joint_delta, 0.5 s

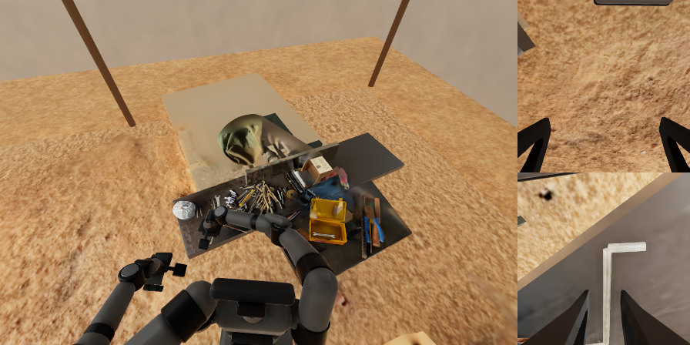R joints -54 -20 -80 -57 -35 -9 -74, 361 236 13, 0 0 -100, 14 99 0, 26. L joints -93 132 -110 -133 -20 -3 -64, 125 370 140, 1 0 -100, -100 0 -1, 89. Camera -117 -14 1102, 64 3 -77, 6 -100 1

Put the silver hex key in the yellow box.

R508494498508494502501474
